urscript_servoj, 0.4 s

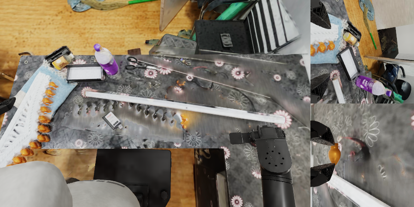R joints 29 -48 -24 -99 72 -6 74, 257 -684 94, 5 -56 -83, 100 8 1, 39. L joints 12 15 45 -131 -17 54 -81, 382 437 254, 75 -34 -57, -40 -92 1, 92. Camera 194 -162 854, 26 1 -96, 4 -100 0
servoj([0.5086, -0.8294, -0.4254, -1.7231, 1.2543, -0.1056, 1.2940]) # right
rq_move(148) # right
servoj([0.2014, 0.2630, 0.7847, -2.2895, -0.2926, 0.9366, -1.4075]) # left
rq_move(0) # left

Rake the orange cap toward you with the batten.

servoj([0.6363, -0.8632, -0.5094, -1.9715, 1.2269, -0.2138, 1.3193]) # right
rq_move(255) # right
